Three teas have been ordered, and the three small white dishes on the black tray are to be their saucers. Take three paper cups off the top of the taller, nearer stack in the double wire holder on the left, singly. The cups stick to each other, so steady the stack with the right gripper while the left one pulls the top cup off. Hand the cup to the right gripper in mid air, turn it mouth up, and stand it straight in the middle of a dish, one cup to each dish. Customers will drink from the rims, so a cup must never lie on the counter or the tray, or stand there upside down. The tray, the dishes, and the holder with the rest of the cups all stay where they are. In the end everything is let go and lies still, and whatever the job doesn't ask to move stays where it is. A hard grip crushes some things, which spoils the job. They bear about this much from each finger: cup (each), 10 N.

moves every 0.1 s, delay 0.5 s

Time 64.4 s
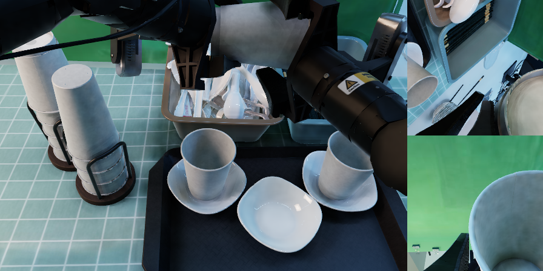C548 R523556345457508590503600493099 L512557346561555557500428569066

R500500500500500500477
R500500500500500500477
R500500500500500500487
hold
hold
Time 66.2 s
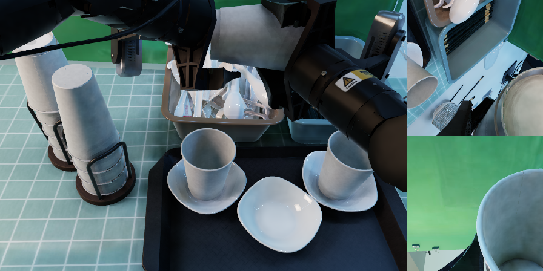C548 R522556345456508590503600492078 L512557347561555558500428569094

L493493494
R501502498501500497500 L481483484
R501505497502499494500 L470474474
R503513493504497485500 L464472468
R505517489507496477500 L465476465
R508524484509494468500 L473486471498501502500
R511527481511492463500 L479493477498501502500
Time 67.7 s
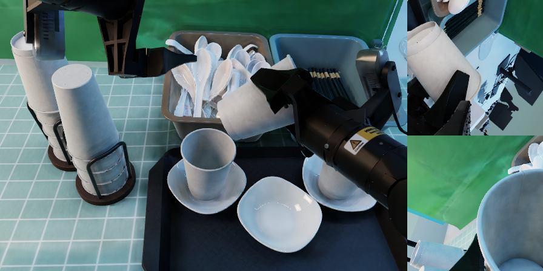C548 R526575335452524585559580511078 L498541332562552559499426568095

R507533489512488467500 L498502500
R503529496511490473500
R502521500508494481500
R501515501506496487500
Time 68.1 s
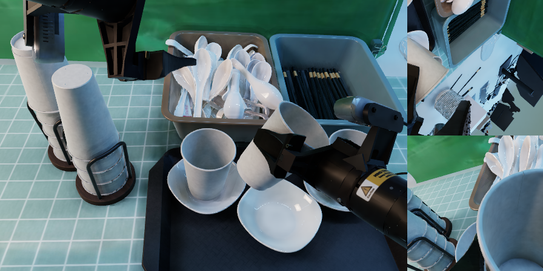C548 R530590326451537579585540534078 L498542332561554557500428569095

R501507501504498493500
R501502501503500497500
hold
R501498502
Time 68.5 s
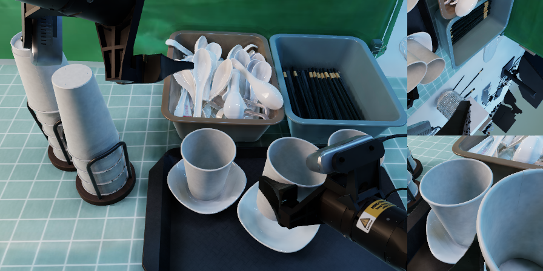C548 R532601322454544577587506549078 L497543332561555557500428569095

R501498502
R501498502
R501499501
R500499501
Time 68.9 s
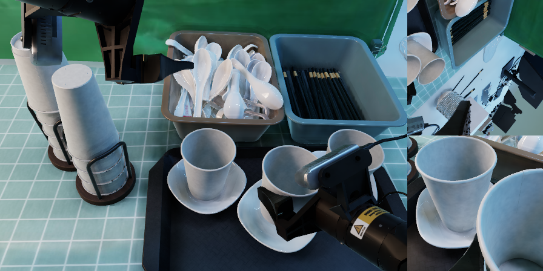C548 R532603322455545577586499551078 L497543332561555557500428569095

hold
hold
R501506500499500500500
R502511500
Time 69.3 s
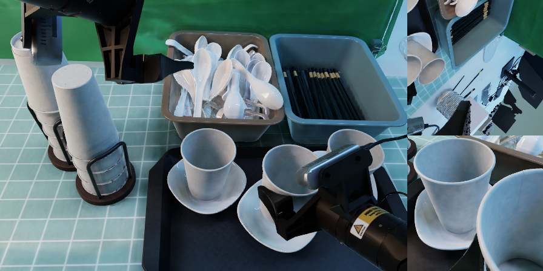C548 R532603323456544578587498550078 L497543332561555557500428569095

R502518500
R501522500498500500500
R501518500
R501514500
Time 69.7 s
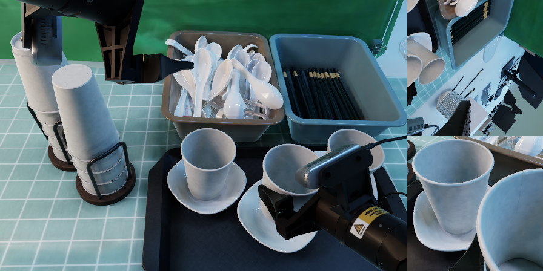C548 R532603323456544578587498550078 L497543332561555557500428569095

R500509500
R500506500
R500503500
hold
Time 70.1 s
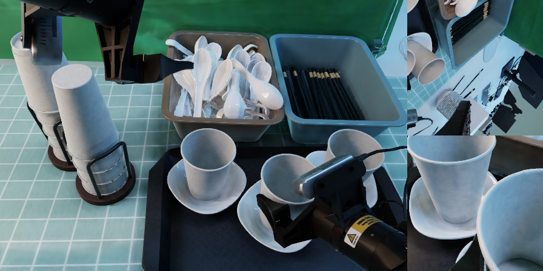C548 R532610322457547577587498550078 L497543332561555557500428569095

hold
hold
hold
hold
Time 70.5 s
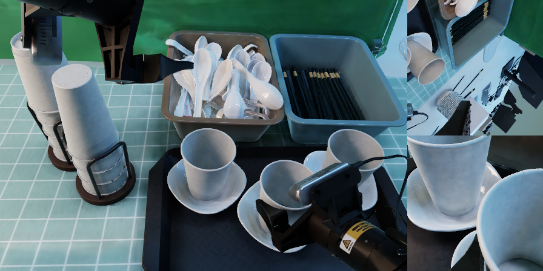C548 R532612323457546578587498549078 L497543332561555557500428569095

hold
hold
R501501500500499500522
R500501500500499500522
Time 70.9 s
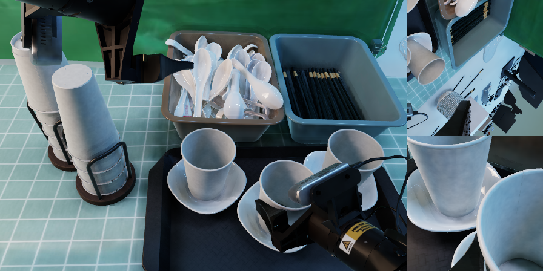C548 R532612322457546577587499549078 L497543332561555557500428569095

R500500500500500500513
hold
hold
hold
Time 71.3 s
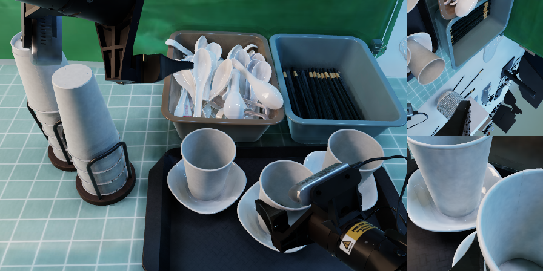C548 R532612322456546577587499550082 L497543332561555557500428569095

hold
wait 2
R502491498
R504483496
R508468488502500500500
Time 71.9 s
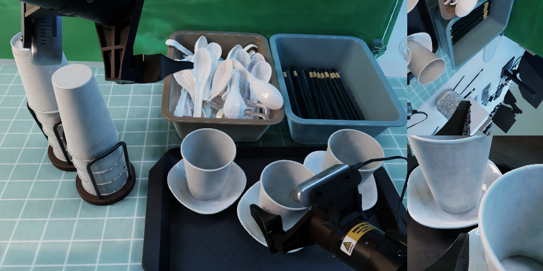C548 R532613322456547577586499550099 L497543332561555557500428569095

R511459482503500501500
R512458478504499501500
R512462478504499502500
R509473481503499502500
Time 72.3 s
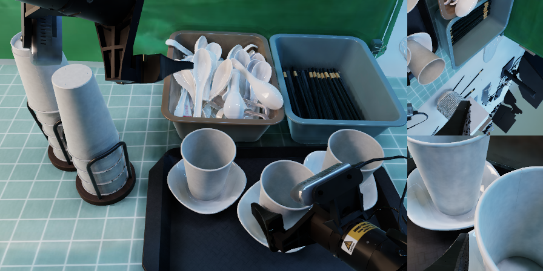C548 R533611322456546577587499549099 L497543332561555557500428569095

R507481485503499502500
R504492490
R501497494
R499500496
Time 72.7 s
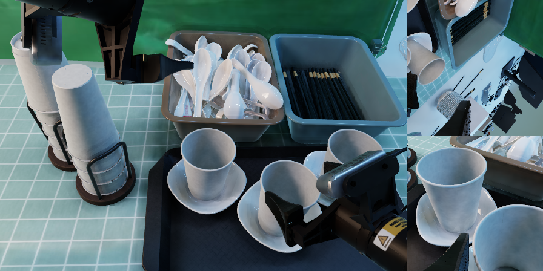C548 R536596317455539580587499549099 L497543332561555557500428569095

R499501497
R499501497
R499500497
R499500497
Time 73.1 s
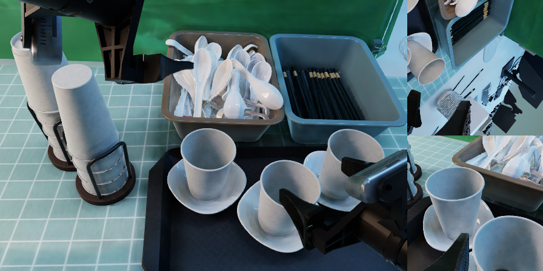C548 R538591314455536582587500549099 L497543332561555557500428569095

R500501498
hold
hold
hold
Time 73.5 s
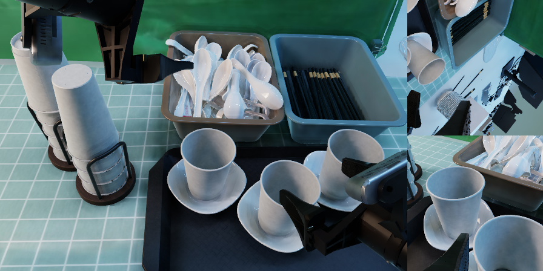C548 R538591314454536581587500549099 L497543332561555557500428569095

hold
hold
hold
hold
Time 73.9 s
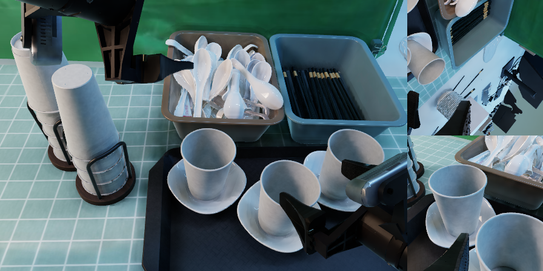C548 R538591313454536581587499549099 L497543332561555557500428569095

hold
hold
hold
hold
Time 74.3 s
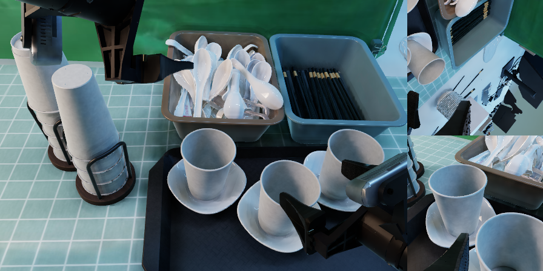C548 R538591313454536581587499550099 L497543332561555557500428569095

hold
hold
hold
hold
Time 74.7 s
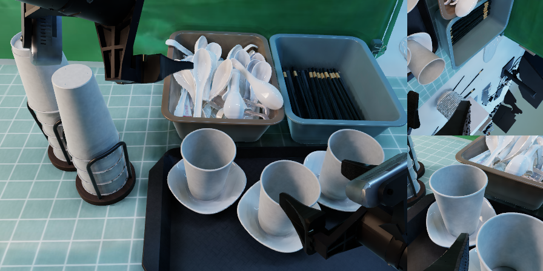C548 R538591313454536581587499550099 L497543332561555557500428569095

done
